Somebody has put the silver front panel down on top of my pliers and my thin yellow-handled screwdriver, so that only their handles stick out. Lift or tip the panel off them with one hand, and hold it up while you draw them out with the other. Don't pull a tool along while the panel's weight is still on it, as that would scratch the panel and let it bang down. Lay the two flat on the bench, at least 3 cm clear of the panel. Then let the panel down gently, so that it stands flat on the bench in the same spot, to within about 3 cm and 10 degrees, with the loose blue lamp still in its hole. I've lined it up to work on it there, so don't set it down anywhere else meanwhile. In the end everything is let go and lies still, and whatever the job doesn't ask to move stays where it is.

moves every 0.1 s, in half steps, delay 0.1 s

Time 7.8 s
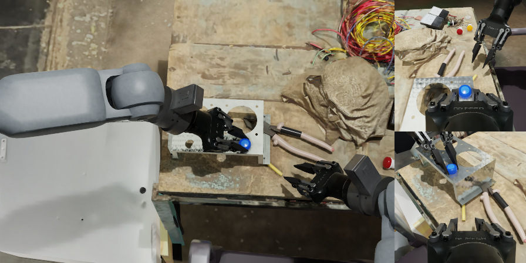C567 R550728318453576544568499574034e564652202 L529719331574567495491502400025e389642312

L497506502
L497506502
L497504502499500503515
L497504502499500503515
L483490503499496503513
L472474500498492501505
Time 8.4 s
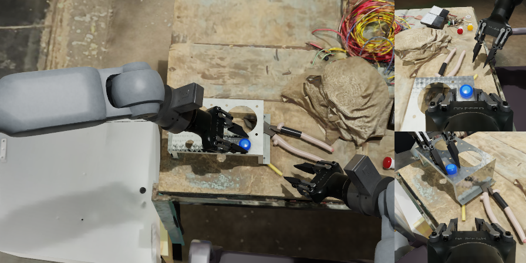C567 R550728318453576544568499574034e564652202 L528719332574568495491502400036e388642312

L468470498497480499500
L475472489496470498500
L473484474494468497500e449518488
L471486475494466497500e456512489
L467492482496466500500
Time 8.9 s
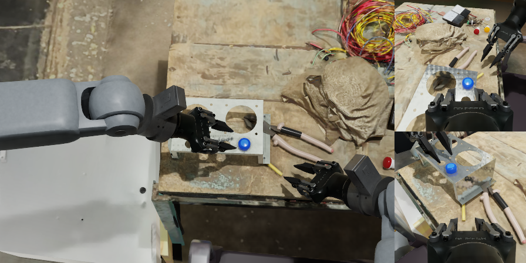C567 R550728318453576544568499574034e564652202 L520715333573567511516499401039e377646310

L468496477493468500500
L471496478494468497500
L469496483494466497500e479520484
L467500480494466497500e485508490
L468498484497468499500
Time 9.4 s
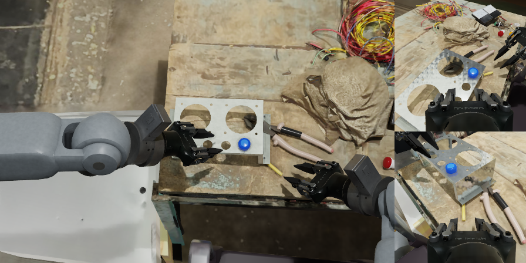C567 R550728318453576544568499574034e564652202 L511715331566568531547494412039e370654304

L467502480495466499500
L470500480492466498500
L471498482494466497500e506518487
L470498488495466499500e510514489
L468502484496466500500
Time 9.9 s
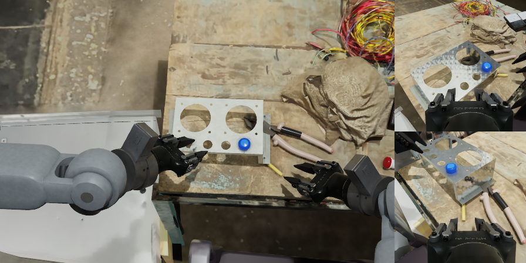C567 R550728318453576544568499574034e564652202 L502716330553570548573490432039e370660299

L470502485495466499500
L472506484492466498500
L471508489494464497500
L472514491495464499500
L473520490495464499500
